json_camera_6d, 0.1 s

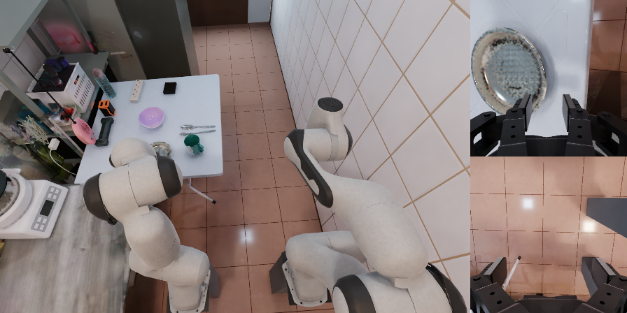R 270 18 954, 2 50 86, 8 86 -50, 85. L -431 47 1202, -1 12 99, 7 99 -12, 32. Camera 1148, -2 -53 -85
{"right": {"position": [0.270, 0.018, 0.954], "rotation": [0.997, -0.076, 0.027, 0.079, 0.861, -0.503], "gripper": 0.085}, "left": {"position": [-0.431, 0.047, 1.202], "rotation": [0.997, -0.070, 0.018, 0.071, 0.990, -0.122], "gripper": 0.032}}

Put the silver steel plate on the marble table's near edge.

{"right": {"position": [0.270, 0.018, 0.954], "rotation": [0.997, -0.076, 0.027, 0.079, 0.861, -0.503], "gripper": 0.085}, "left": {"position": [-0.431, 0.046, 1.202], "rotation": [0.998, -0.068, 0.015, 0.070, 0.990, -0.119], "gripper": 0.032}}
